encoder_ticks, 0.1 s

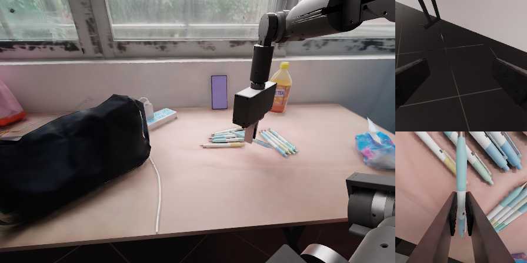R joints 59 86 61 72 11 79 -43, 438 -455 47, -1 -1 -100, 23 -97 0, 10. L joints -78 -91 104 -101 19 44 -21, 566 403 -370, 74 1 -67, 1 -100 0, 86. Torso joints 308. Base. Head -35 32. Camera 129 -43 370, 70 -49 -52, -57 -82 0
2721,3025,2738,2867,2173,2952,1561,10,1160,1013,3234,899,2266,2548,1808,86,308,0,0,2048,1652,2412

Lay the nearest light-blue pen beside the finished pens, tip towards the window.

2724,3023,2718,2870,2178,2954,1592,6,1160,1013,3234,899,2266,2548,1808,86,308,0,0,2048,1653,2412
